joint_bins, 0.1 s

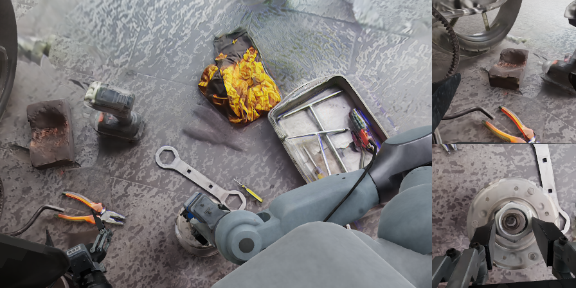R joints -45 57 -47 117 90 -25 78, 263 -23 174, 34 9 -94, 26 -97 0, 38. L joints 96 -77 -28 -102 -9 -8 2, 415 218 233, 96 -12 -27, -13 -99 -1, 101. Camera 102 45 1443, 22 -15 -96, -56 -83 0

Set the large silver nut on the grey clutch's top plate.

132 127 123 127 129 133 126 0 128 128 128 128 128 128 128 255
